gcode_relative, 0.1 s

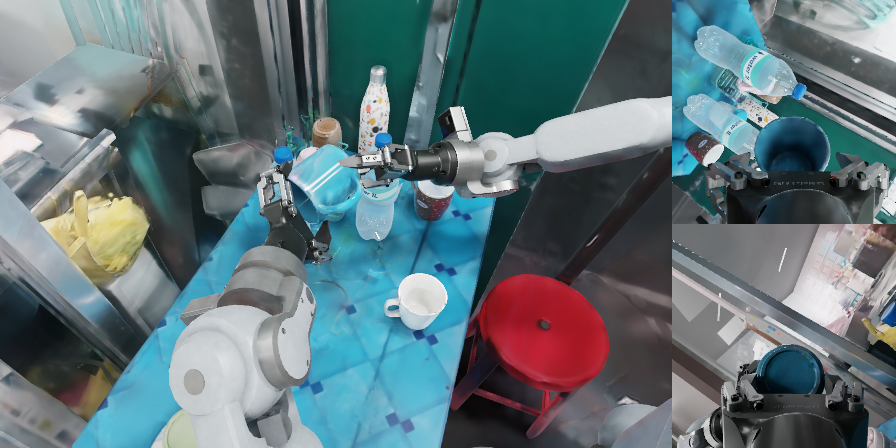R 528 -80 343, 46 87 19, 53 -10 -84, 76. L 526 -31 337, 56 -77 -30, 56 8 83, 102. Camera 209 239 780, 44 -45 -78, -71 -70 0

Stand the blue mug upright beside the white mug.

T1 G91 G1 X0.0 Y0.0 Z0.0 A0.0 B0.0 C0.0 S34.7
T2 G91 G1 X0.3 Y-0.8 Z-0.3 A0.0 B0.0 C0.0 S61.3
